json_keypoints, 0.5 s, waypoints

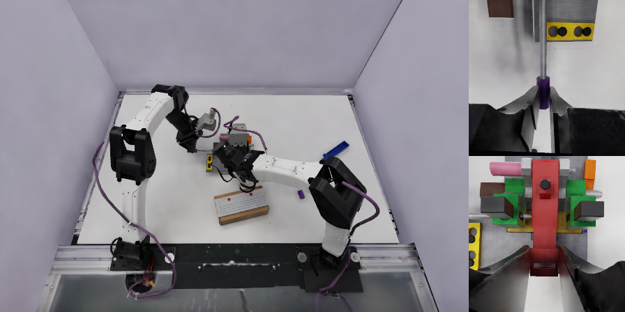R 343 -1 85, 79 0 -62, 1 -100 1, 30. L 387 162 78, -23 -49 -84, -97 0 26, 14. Camera -109 13 853, 51 -1 -86, -1 -100 1
{"right": {"points": [249.0, -1.3, 158.6, 343.2, 24.3, 84.4, 343.7, -25.7, 84.7]}, "left": {"points": [414.4, 220.2, 178.8, 370.7, 161.6, 82.2, 403.8, 161.7, 73.2]}}

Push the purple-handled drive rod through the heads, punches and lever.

{"right": {"points": [249.0, -1.3, 158.5, 343.3, 9.3, 84.4, 343.6, -10.7, 84.5]}, "left": {"points": [416.7, 209.2, 178.4, 379.4, 150.3, 80.2, 398.7, 150.1, 75.0]}}
